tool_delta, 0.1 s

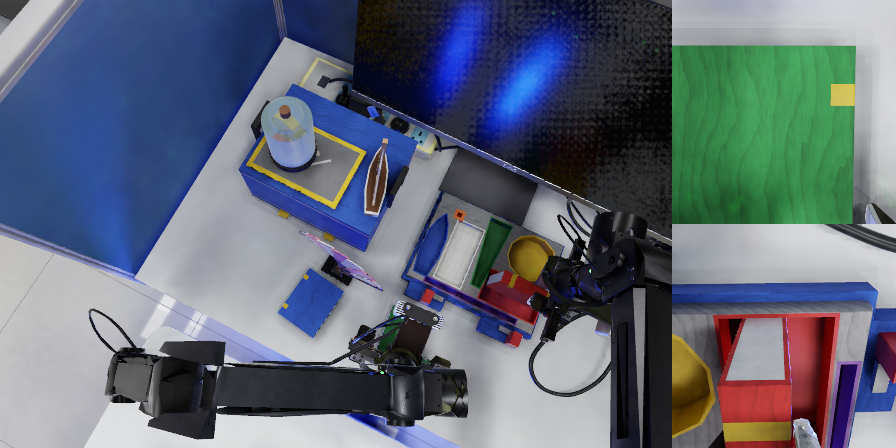R 334 741 94, -8 100 2, -45 -1 -89, 22. L 107 806 3, 13 94 32, 92 0 -38, 86. Camera 828, 0 96 28, 100 0 0

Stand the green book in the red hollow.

R499500504501505500489 L501501505500500501499
